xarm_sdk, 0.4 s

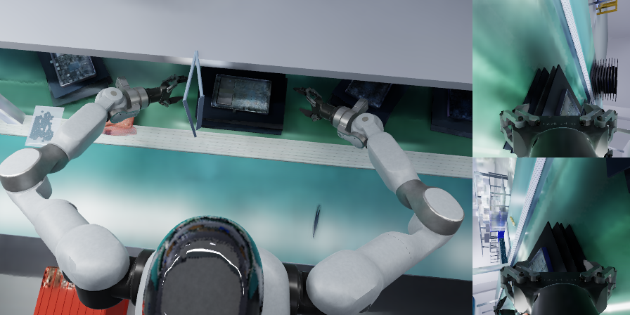R 650 -202 85, 55 68 -48, -30 -38 -87, 101. L 652 198 87, 55 -68 -48, 30 -37 88, 101. Camera 13 -27 1228, 32 2 -95, 10 -100 1
right.set_servo_cartesian([649.7, -201.6, 85.2, -119.0, -0.1, -38.9])
right.set_gripper_position(844)
left.set_servo_cartesian([651.8, 197.7, 86.7, 118.5, 0.0, 39.0])
left.set_gripper_position(840)

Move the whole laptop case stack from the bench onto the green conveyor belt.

right.set_servo_cartesian([649.1, -201.5, 85.6, -119.0, -0.1, -38.8])
right.set_gripper_position(849)
left.set_servo_cartesian([649.7, 196.6, 85.8, 118.6, 0.1, 38.9])
left.set_gripper_position(849)
